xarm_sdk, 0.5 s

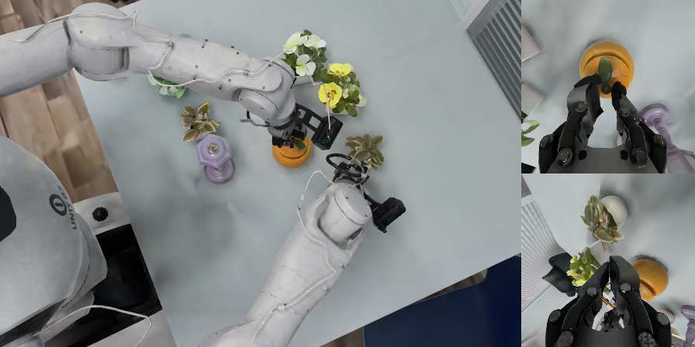R 649 -67 127, 49 40 -78, -77 -23 -60, 0. L 558 60 102, 19 -20 -96, -78 -62 -2, 12. Camera 348 -233 1191, 10 22 -97, 91 -41 0
right.set_servo_cartesian([649.1, -67.1, 126.6, -142.2, 11.1, -64.9])
right.set_gripper_position(0)
left.set_servo_cartesian([558.0, 60.0, 102.4, -178.6, -15.7, -52.1])
left.set_gripper_position(87)

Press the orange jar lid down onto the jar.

right.set_servo_cartesian([649.0, -67.0, 126.6, -142.2, 11.1, -64.9])
left.set_servo_cartesian([558.6, 59.5, 102.3, -176.6, -14.1, -53.1])
left.set_gripper_position(0)
